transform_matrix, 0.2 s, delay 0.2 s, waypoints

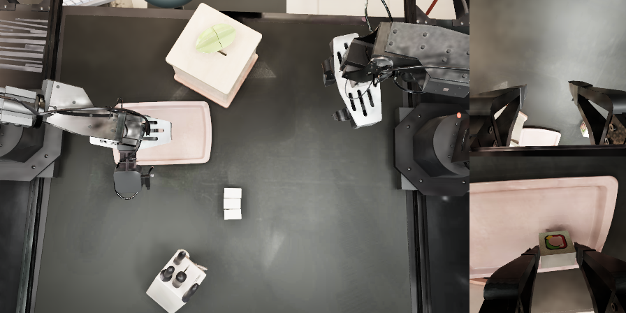R -13 -190 47, -13 -8 -99, 7 -100 7, 37. L -71 196 153, 0 0 -100, 97 26 0, 52. Camera 130 13 766, -14 0 -99, -3 100 1
right matrix: 0.989 0.069 -0.130 -0.013 0.060 -0.995 -0.076 -0.190 -0.135 0.068 -0.989 0.047; gripper: 0.037
left matrix: -0.262 0.965 -0.005 -0.071 0.965 0.262 -0.001 0.196 0.000 -0.005 -1.000 0.153; gripper: 0.052

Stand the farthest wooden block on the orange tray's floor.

right matrix: 0.988 0.080 -0.133 -0.013 0.067 -0.993 -0.100 -0.195 -0.141 0.090 -0.986 0.034; gripper: 0.026
left matrix: -0.267 0.964 -0.005 -0.072 0.964 0.267 0.003 0.196 0.004 -0.004 -1.000 0.154; gripper: 0.053
